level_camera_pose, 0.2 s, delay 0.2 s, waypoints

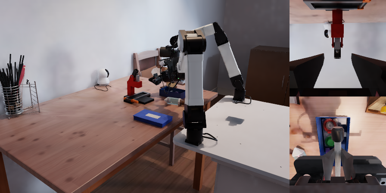R 178 410 1460, -1 100 -2, 60 2 80, 12. L 48 357 1313, -73 28 62, -65 0 -76, 47. Camera 502, 0 33 94, 100 -1 0
R544602615499600498560502580012 L512589578427528562435500424047

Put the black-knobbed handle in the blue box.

R545607616498600499560502580000 L512589578427528562435500424048
